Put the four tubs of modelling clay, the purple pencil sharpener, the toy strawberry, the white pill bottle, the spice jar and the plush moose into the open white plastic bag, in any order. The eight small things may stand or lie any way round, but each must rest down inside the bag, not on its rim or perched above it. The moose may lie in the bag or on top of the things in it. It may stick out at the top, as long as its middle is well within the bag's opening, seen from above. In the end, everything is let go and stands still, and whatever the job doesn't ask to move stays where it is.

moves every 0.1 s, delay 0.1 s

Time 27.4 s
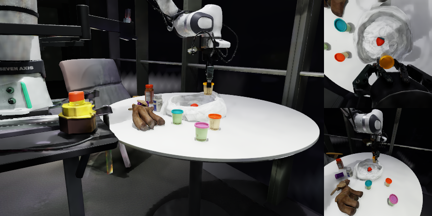C515 R552539504500600501516499599051e455425452

R498498498
R498498497
R499498497
R499498497
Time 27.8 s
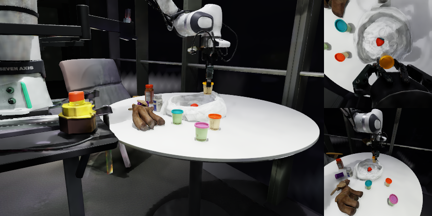C515 R551539505499600501516500599051e455425452

R499498497
R499498497
R499499497
R498499498
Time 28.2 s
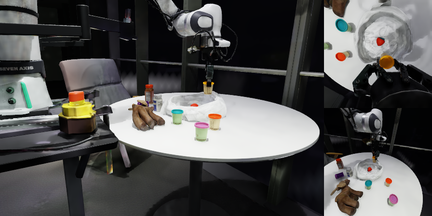C515 R552538504500600500516500599051e454424452

R498500499
hold
hold
hold
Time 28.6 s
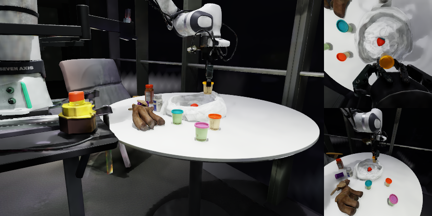C515 R551538504500600499516501599051e454424452

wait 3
R502514500
R503528500
R503541501
R505550502
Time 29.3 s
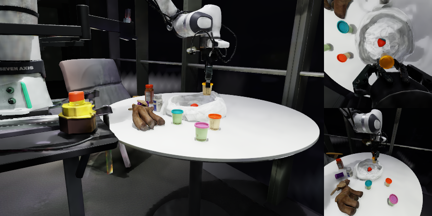C515 R550542503499600498516502599051e455426453

R507554504
R508553506
R510546509503499499490
R511540511504500499490
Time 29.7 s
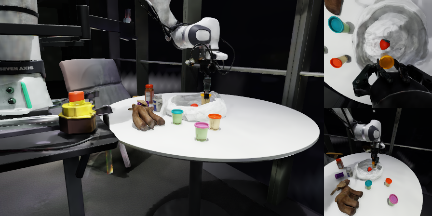C515 R549554501499600497516504599051e456431454

R512528512504500499490
R512519511504500499490
R511512511505500499490
R510509510505501499490
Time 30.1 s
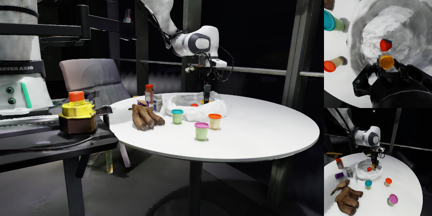C515 R549561501499600496515504599051e457436455

R509508509505501499490
R509509509504501499490
R508508509504501499514
R507508509504500500510
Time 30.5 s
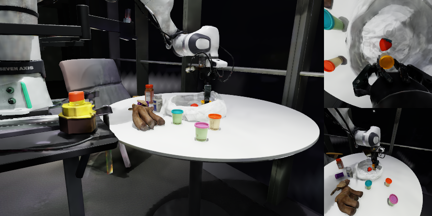C515 R550561501499600496515504599051e458437455

R505495509504500500510
R502483509504500500500
R491471509504499500500
R478462509503498500500
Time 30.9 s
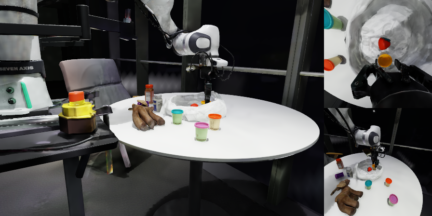C515 R551558503501600498515502599061e457434455

R462466509502497501523
R450474509502496501523
R453485506501496501521
R451494503501497501511
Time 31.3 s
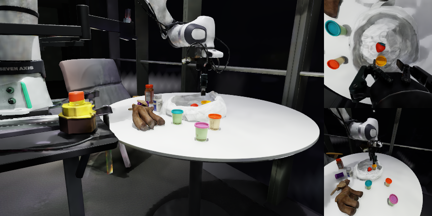C515 R544550507500600499513501599078e453426455

R450498502501497500500
R447499502501497500500
R458498501
R457496502
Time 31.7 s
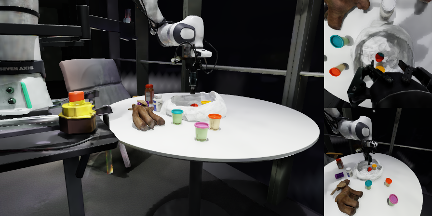C515 R531550509500600500510500600085e448418456

R456495502500498500500
R452495503500497500500
R462495502
R460495503
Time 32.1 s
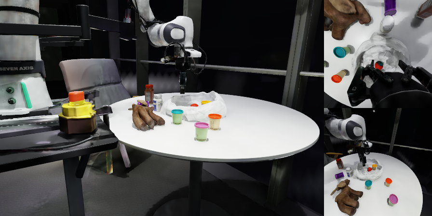C515 R517550511499600499507501600085e442412457

R459495503501498499500
R454496504501497499500
R463496502
R461495503
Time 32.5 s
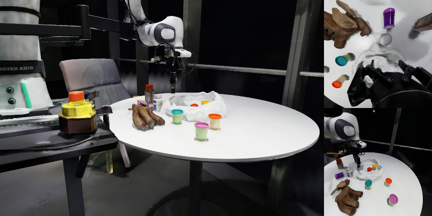C515 R506550513499600499504501600085e438407457

R460495503501498499500
R455495504501498499500
R465495503
R464497504501498499500
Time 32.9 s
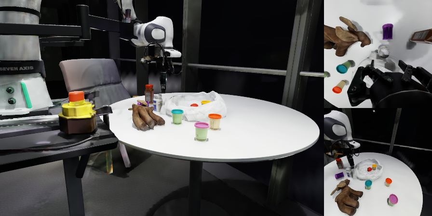C515 R494550514498600499502501600085e433404458

R463499504501497498500
R461501504501497498500
R468500504
R472502503
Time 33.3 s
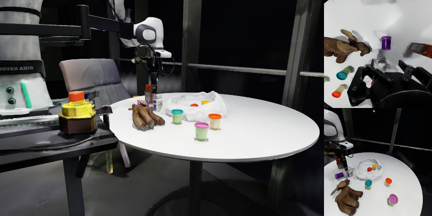C515 R485551516499600499500501600085e429401458

R479503503
R482504502501499499500
R485504502
R487503502
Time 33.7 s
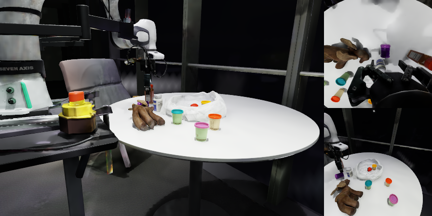C515 R477552516499600499498501600085e426401459

R490503503
R492502503
R493502503501499499500
R493503503
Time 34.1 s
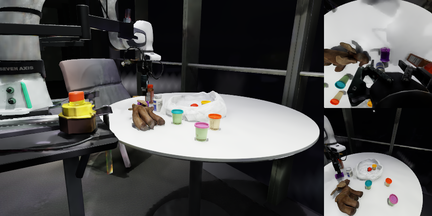C515 R473554517499600499498501600085e425401460

R493503503
R496502503
R498501503
R501501503
